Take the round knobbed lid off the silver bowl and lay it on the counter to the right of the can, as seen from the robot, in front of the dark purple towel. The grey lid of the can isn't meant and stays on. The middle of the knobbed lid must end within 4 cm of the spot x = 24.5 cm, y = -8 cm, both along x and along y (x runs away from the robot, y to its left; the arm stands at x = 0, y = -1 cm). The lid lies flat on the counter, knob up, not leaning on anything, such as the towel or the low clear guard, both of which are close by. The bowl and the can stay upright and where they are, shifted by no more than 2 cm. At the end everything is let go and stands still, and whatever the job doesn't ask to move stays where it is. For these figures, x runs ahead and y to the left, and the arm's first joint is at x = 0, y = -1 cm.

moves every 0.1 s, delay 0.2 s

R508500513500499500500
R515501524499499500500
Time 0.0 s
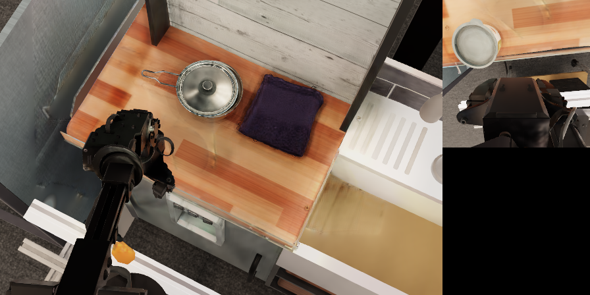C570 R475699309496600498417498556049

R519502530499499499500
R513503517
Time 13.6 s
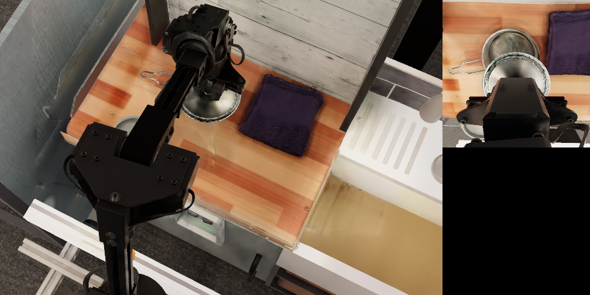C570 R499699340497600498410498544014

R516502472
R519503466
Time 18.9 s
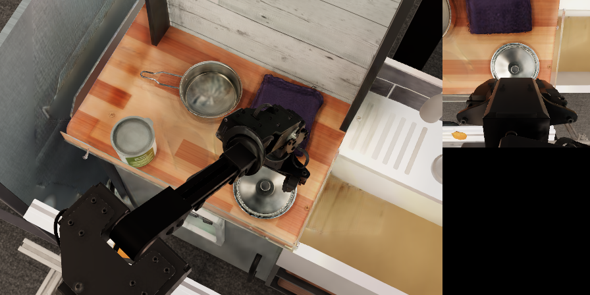C570 R518699310501600500411501546047

hold
hold
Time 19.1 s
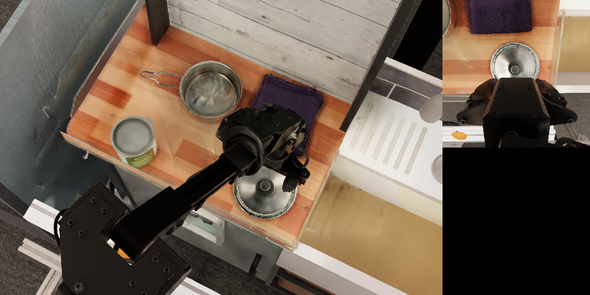C570 R518699310501600500411501546047

hold
hold
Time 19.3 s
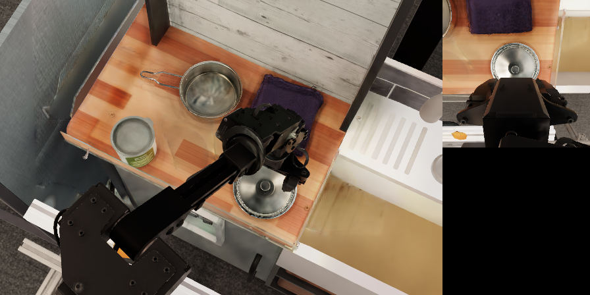C570 R518699310501600500411501545047

hold
hold
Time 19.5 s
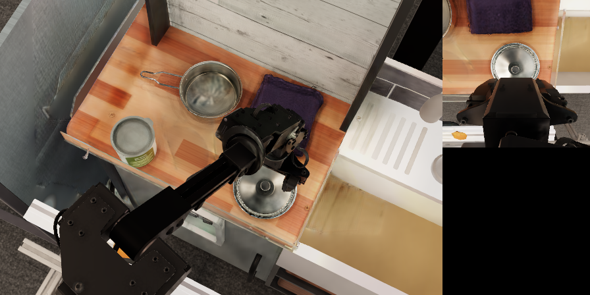C570 R518699310501600500411501545047

hold
hold
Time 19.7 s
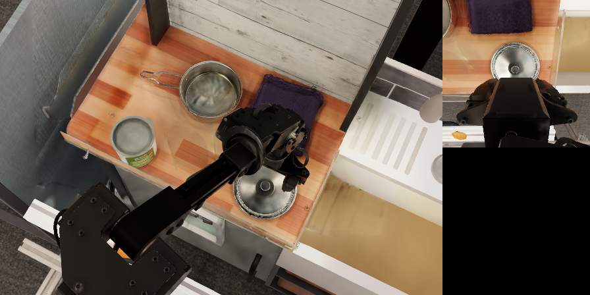C570 R518699310501600500411501545047

hold
hold
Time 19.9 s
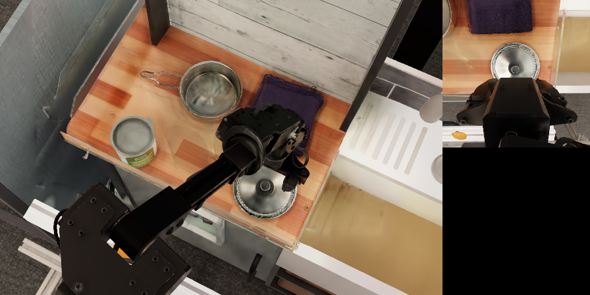C570 R518699310501600500411501545047

done
